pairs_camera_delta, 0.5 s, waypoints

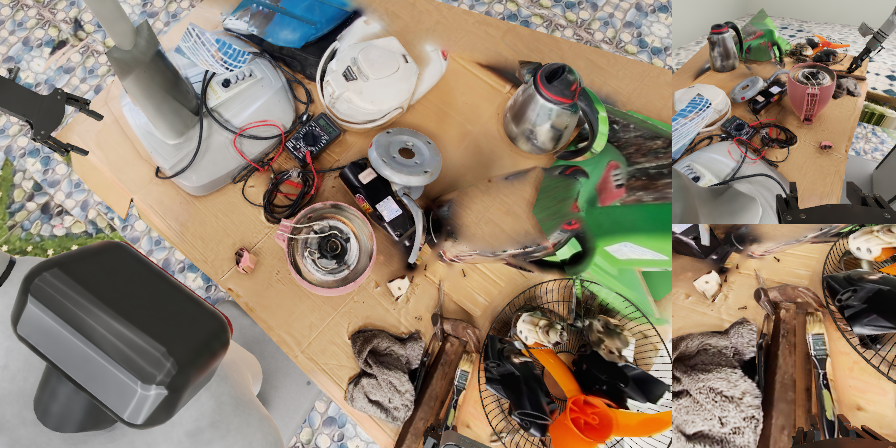R 207 389 865, 15 -17 97, 93 36 -8, 27. L -403 -148 735, 68 35 64, -25 94 -24, 59. Camera 960, 0 -25 -97

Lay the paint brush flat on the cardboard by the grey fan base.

R: position x=-55 y=-30 z=-66 rotation rx=-2.0 ry=-4.0 rz=-8.2 grip=-27 | L: position x=+0 y=+1 z=+0 grip=+1
